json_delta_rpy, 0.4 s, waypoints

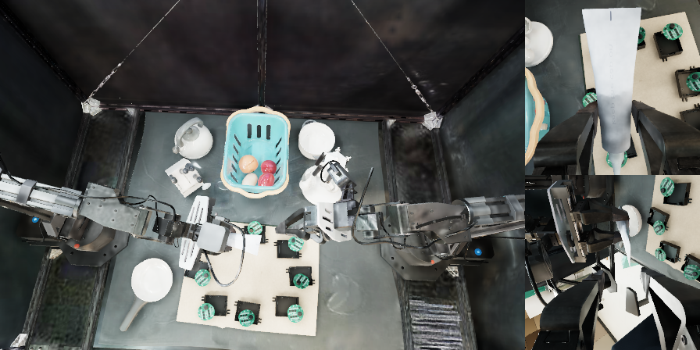R -35 -68 336, 0 82 -57, 0 -57 -82, 33. L -42 53 238, -1 -67 -74, -98 17 -13, 29. Camera -149 -20 959, 34 1 -94, 4 -100 1

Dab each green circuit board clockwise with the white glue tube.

{"right": {"position": {"x": -0.1, "y": 0.0, "z": 0.3}, "grip": 0.51}, "left": {"position": {"x": 7.9, "y": -22.4, "z": 25.3}, "rotation": {"roll": -4.9, "pitch": 9.0, "yaw": 8.7}, "grip": 0.20}}
